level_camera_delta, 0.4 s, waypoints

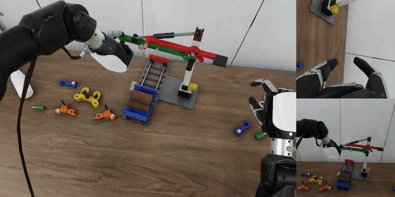R 292 573 322, -17 61 77, 1 -78 62, 30, tips -9 130 178, -6 181 173, -12 129 110, -34 125 105, -51 127 109. L -81 532 493, 27 17 95, -2 99 -17, 12, tips 50 143 167, 47 176 162, 41 132 105, 62 128 97, 78 128 96. Camera 759, -1 88 47, 100 1 0

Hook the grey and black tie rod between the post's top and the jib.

R500500500500500500505t500500500i500500500 L501501500500500499523t503489503i501505501
